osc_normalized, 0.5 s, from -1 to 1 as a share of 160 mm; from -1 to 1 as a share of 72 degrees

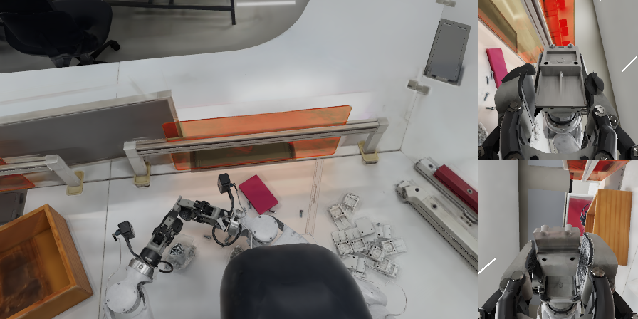R 505 180 245, 41 90 13, 9 10 -99, 46. L 471 204 243, 85 -53 3, -10 -10 99, 49. Camera 59 38 1257, 50 -3 -87, -10 -99 -2

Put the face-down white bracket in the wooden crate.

[-0.002, -0.002, 0.001, 0.000, 0.000, 0.000, -0.10, 0.000, -0.007, -0.003, 0.000, 0.000, 0.000, 0.93]
